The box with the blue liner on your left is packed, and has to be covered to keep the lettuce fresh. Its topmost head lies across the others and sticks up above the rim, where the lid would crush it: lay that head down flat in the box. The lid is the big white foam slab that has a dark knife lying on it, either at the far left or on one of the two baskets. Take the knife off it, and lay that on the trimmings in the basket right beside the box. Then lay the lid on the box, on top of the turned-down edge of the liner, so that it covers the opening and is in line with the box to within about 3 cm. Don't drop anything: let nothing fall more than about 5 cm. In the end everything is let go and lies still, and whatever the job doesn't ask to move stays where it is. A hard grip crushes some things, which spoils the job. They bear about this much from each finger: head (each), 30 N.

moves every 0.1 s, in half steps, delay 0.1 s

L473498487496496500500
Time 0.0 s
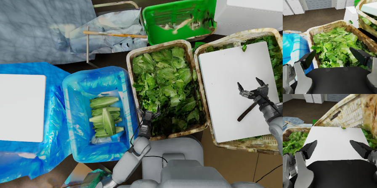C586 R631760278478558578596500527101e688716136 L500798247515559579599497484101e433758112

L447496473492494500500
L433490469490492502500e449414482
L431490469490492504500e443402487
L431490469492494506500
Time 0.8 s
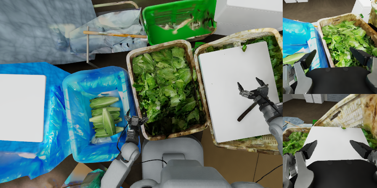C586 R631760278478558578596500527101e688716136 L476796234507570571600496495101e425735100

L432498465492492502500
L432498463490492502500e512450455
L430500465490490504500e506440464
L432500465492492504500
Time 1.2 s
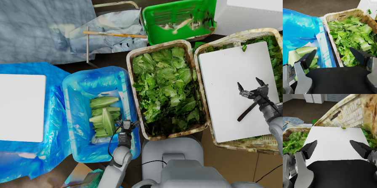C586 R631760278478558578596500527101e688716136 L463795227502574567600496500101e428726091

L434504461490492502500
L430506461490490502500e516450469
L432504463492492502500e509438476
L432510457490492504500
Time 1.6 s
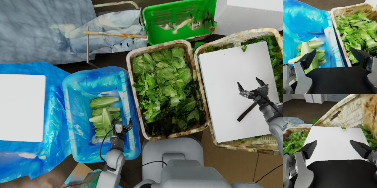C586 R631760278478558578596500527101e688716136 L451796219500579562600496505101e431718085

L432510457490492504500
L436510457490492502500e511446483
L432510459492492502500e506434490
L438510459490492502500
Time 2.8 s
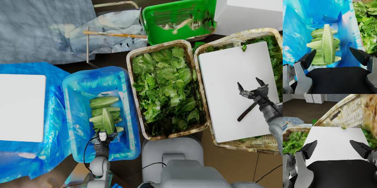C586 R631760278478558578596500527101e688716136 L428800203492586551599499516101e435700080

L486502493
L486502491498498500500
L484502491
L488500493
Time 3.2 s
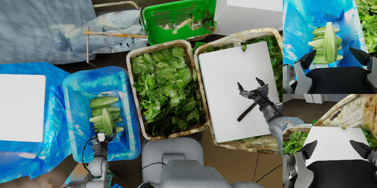C586 R631760278478558578596500527101e688716136 L426801202492586550599499517101e435699079

L492500496
hold
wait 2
L496524506
L496548510502502502500
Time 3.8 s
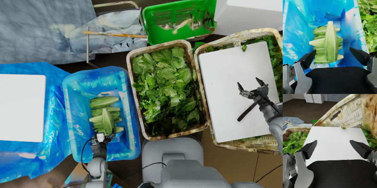C586 R631760278478558578596500527101e688716136 L424802202491586550599500517101e434699080

L498566508502504500500
L498568504500504500500
L498562508
L499554512e477530527
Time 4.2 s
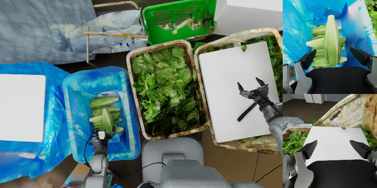C586 R631760278478558578596500527101e688716136 L423814204492585552599501514101e430702085

L500532510e489526514
L499526512
L499526514
L499528512
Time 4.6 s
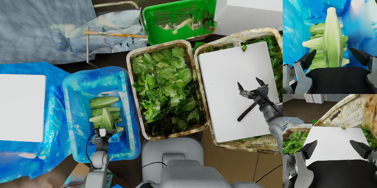C586 R631760278478558578596500527101e688716136 L423820207492585551599501514101e426706090

L500518506
L500514506
L502514508
L502516508
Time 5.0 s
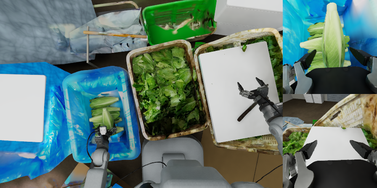C586 R631760278478558578596500527101e688716136 L422823208492585551599501514101e424707093

L502516506
L502514506
L502514506
L502510504
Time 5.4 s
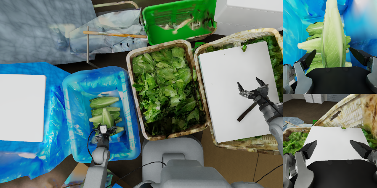C586 R631760278478558578596500527101e688716136 L422825210492585551599501514101e422708095

L500506500
hold
hold
L504502500
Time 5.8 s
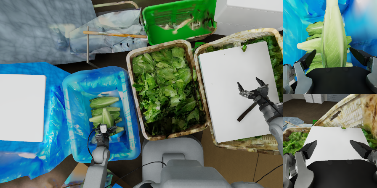C586 R631760278478558578596500527101e688716136 L422826210492586551599501514101e422708096

L504502500
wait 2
L500500500502502500494
L500500500502502500494
L498502496500500500488
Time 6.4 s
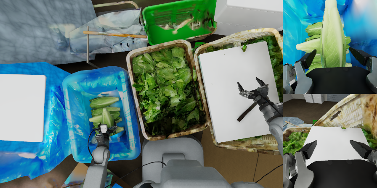C586 R631760278478558578596500527101e688716136 L423826210492585552599500514096e422708096

L500502498498500500488
L500500498500500500488
L500498502502500500488
L500500500500500500488
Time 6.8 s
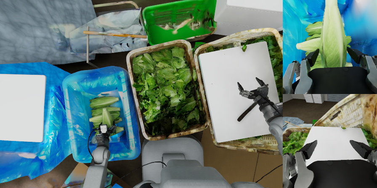C586 R631760278478558578596500527101e688716136 L422826210492585552599501514081e422708096

L502500500500500500488
L500500500500500500488
L500500500500500500488
L498500500500500500488
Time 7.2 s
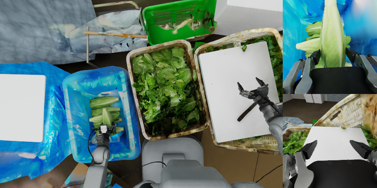C586 R631760278478558578596500527101e688716136 L423826210493585552599500514067e422708096

L496500500500500500488
L496500500500500500494
L496500500500500500494
L498500500500500500494
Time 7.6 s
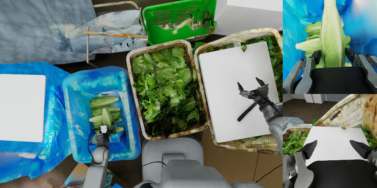C586 R631760278478558578596500527101e688716136 L423826210493585552599500514066e423708095

L498500500500500500504
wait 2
L498470500
L498442500
L504432510500506502500
L509440518500514504500
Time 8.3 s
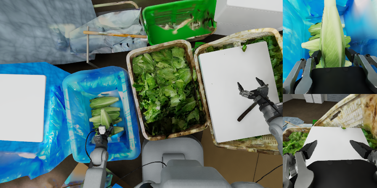C586 R631760278478558578596500527101e688716136 L421818209492586550599501513066e424707093

L503462524498524508500
L499480526493530512500
L497490528491534514500
L497492528491536514500
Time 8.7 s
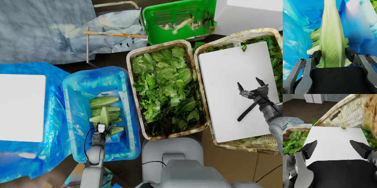C586 R631760278478558578596500527101e688716136 L420814213495588547599510493066e422704096

L495496528491534514500
L493496528491534512500
L495496528489536512500
L491494528491534514500e484512535
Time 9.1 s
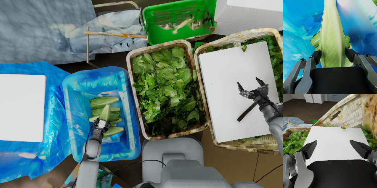C586 R631760278478558578596500527101e688716136 L418814217497591541593518467066e417702105

L495494528491534514500e486518531
L497494528491534514500
L497494530491536514500
L495494530491536512500
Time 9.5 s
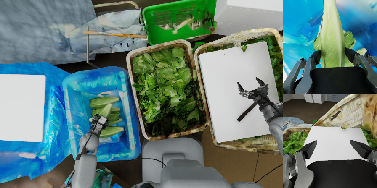C586 R631760278478558578596500527101e688716136 L416813222497594535579524443066e414704113

L495496528491534512500e488516537
L495496528491534514500e490520536
L499496530491534512500
L499496528489536512500
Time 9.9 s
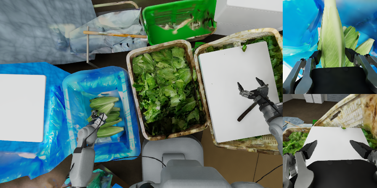C586 R631760278478558578596500527101e688716136 L413813226496596529560526424066e412705121

L495494528491536514500
L495494528491536514500
L495500524489534514500
L495502526491532512500
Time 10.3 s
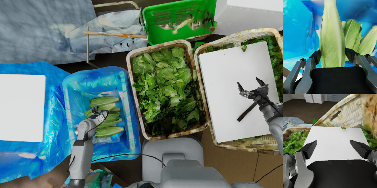C586 R631760278478558578596500527101e688716136 L411813231492597523535525410066e410706130

L499512520494526510500
L497522516494522508500
L502538510494516506500
L500548504496512504500
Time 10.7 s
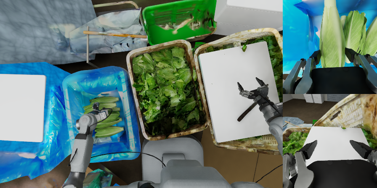C586 R631760278478558578596500527101e688716136 L409817235489597521519523405066e410706137

L504556498496508502500
L502554496
L506548496
L504526494
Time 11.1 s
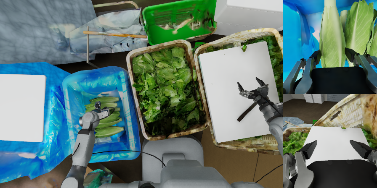C586 R631760278478558578596500527101e688716136 L409827236489597520516522404066e410707143

L506522494
L506522500
L508524496
L506520496
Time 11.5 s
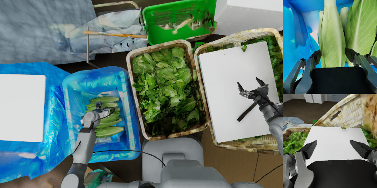C586 R631760278478558578596500527101e688716136 L409831235489597520516522404066e410707145

L506518496e501492516
L506516498e501490518
L504512500
L506512502
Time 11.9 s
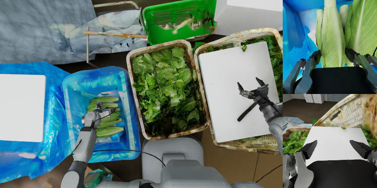C586 R631760278478558578596500527101e688716136 L409835235489597520516522404066e410707148

L506508498
L506504498
L506502498
L508500498
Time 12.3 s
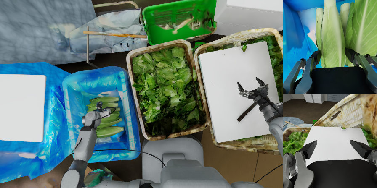C586 R631760278478558578596500527101e688716136 L408836235489597520516522404066e410707149

L508500498
L508500498
L506500498
L504500500
hold
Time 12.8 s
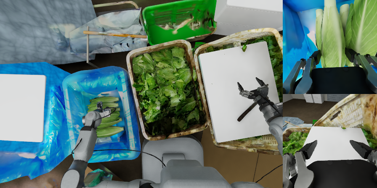C586 R631760278478558578596500527101e688716136 L409836235489597520516521404066e410707149

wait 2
L502506500
L502512500
L500512500
L496514498
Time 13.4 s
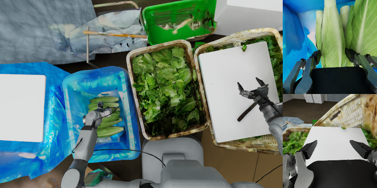C586 R631760278478558578596500527101e688716136 L410837235489597520515521404066e410707150

L498516500
L498516496
L500500500500500500500
L500500500
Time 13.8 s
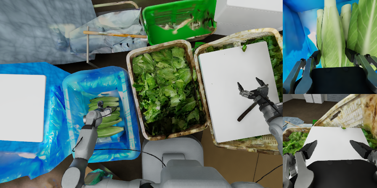C586 R631760278478558578596500527101e688716136 L410838237489597521516523404066e410707151

L500500498
hold
hold
R505506472494512506460 L498500500500500500535
R513514445486524509460 L498500502500500500535
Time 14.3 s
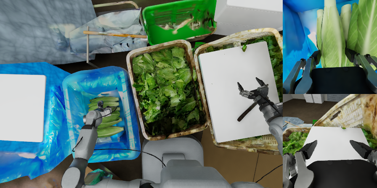C586 R632761276481560578597502522092e688718134 L410838237489597521515522404073e410707151

R503510432483526513460 L498490504500500500527
R503504434485526513473e490528461 L498482502500500500509
R505504434485526511485e492512464 L498458502
R509512430483528511493 L500438502
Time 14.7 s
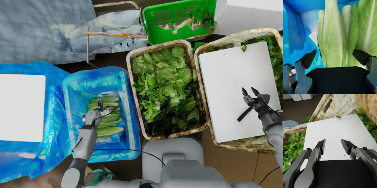C586 R634764262491568573599513501048e686727127 L409834236489597520515522404099e410707149

R509512430485528511500 L502426508
R507512432485526511500e492502466 L504426510
R507512432485526511500e495490470 L506426510506502498500
R513514431483528511500 L510426510508506496500
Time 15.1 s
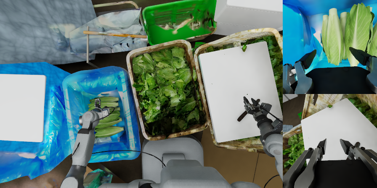C586 R637767248499576565596520479046e684729121 L410820237490597521515523404099e410707141

R511514430483528511500 L512428509510508496500
R511512432483528511500 L514428511510508496500
R509512438485524511500 L514434507510506496500
R508508448488520509500e497482476 L510442508508504496500
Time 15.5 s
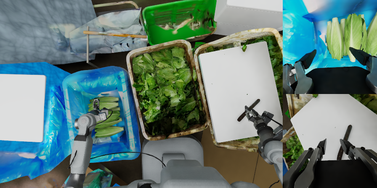C586 R639770234504583555587524458046e682730116 L412807238494596527510528404099e410708132

R508508458490518508500e501472480 L508454506506504498500
R507504476494510502500 L504472506
R503504480496508502500 L504478502504502498500
R503506478494510504500 L504478500
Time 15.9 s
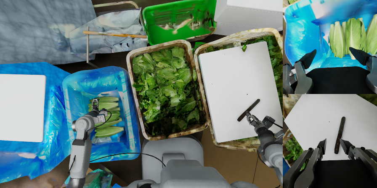C586 R640771229505586550582525448046e682727113 L414800238496595530508530405099e410710128

R503506478494508504500e501478486 L502476504504502498500
R503502482496506502500e501472486 L504478504e502514490
R503504484496506502500 L502482502e502514490
R503504484496506502500 L504486502502502500500
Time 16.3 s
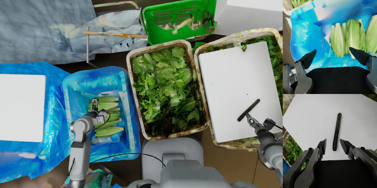C586 R641772225506588547578525443046e682725111 L415796239497595532508532405099e411711127

R503504484496506502500 L502486500
R503502486498506504500e499482488 L500486498502502498500
R500502492e500480490 L500488502
R502502494 L498496502
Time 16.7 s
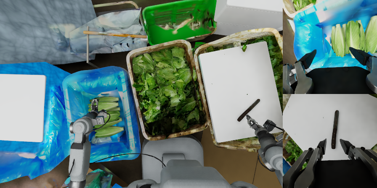C586 R641772222506589545576525440046e682723110 L415794239498594533506533406099e411712126

hold
hold
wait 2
R500504502498500498500
R502510506
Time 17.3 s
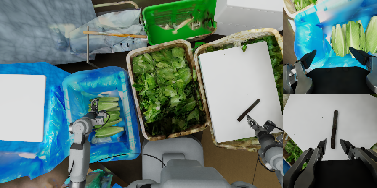C586 R641773222506589545576525440046e682722110 L415794239498594533506533406099e411712125

R502512506
R502514504498502498500e507476512
R502514504496502496500e509470516
R504512504
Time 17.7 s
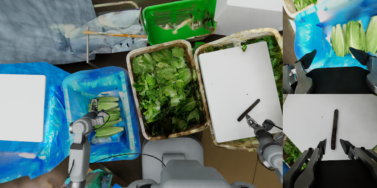C586 R641775223508590543576523439046e683719112 L415794239498594533506533406099e411712125

R506512506
R504514506498502498500
R502514502
R502514504496500498500
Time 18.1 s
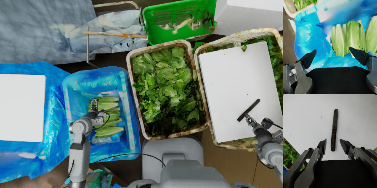C586 R641777225509590543576521438046e684716115 L415794239498594533506533406099e411712125

R504514506498502496500e507480518
R504512504e505480514
R502512502498500498500
R502512506496500498500
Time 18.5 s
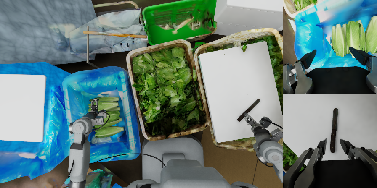C586 R642780225511590541576519438046e686714118 L415794239498594533506533406099e411712125

R504512506
R506514504498502498500
R504516504498502498500
R502514504
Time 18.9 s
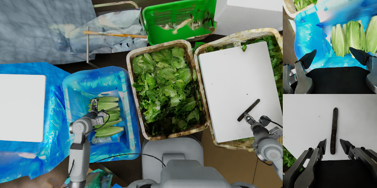C586 R642782227513591540576517437046e686712121 L415794239498594533506533406099e411712125

R502514504498502498500
R504514506496502496500
R502514504
R504514504
